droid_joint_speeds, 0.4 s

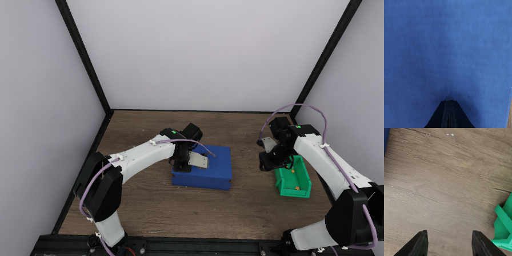R joints 8 84 72 -70 -4 -9, 273 -255 144, 12 9 -99, 29 -96 -5, 34. L joints -41 99 79 -54 -3 56, 295 69 113, 24 -13 -96, -97 7 -25, 0. Camera -130 48 804, 68 0 -73, 2 -100 1

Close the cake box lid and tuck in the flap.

[-0.04, -0.42, -0.57, 0.50, -0.43, -0.43, 0.75, 0.00, 0.00, 0.00, 0.00, 0.00, 0.00, 1.00]
